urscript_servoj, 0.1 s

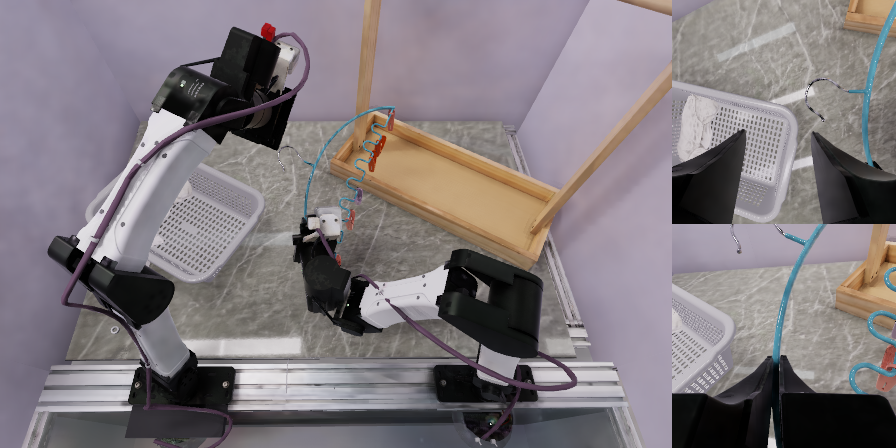R joints 70 105 49 57 61 8, 286 57 184, 99 16 1, 16 -98 -14, 5. L joints -31 102 124 -68 -19 0, 387 137 341, 73 -7 -68, -29 -93 -23, 54. Camera -123 11 850, 52 -2 -86, -1 -100 2
servoj([1.2157, 1.8331, 0.8504, 0.9993, 1.0563, 0.1328]) # right
rq_move(238) # right
servoj([-0.5405, 1.7840, 2.1676, -1.1933, -0.3302, -0.0016]) # left
rq_move(91) # left

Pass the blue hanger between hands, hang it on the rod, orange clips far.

servoj([1.1396, 1.8025, 0.8844, 1.0363, 1.0287, 0.1990]) # right
rq_move(255) # right
servoj([-0.4389, 1.6317, 2.0275, -1.1096, -0.2515, 0.0013]) # left
rq_move(87) # left
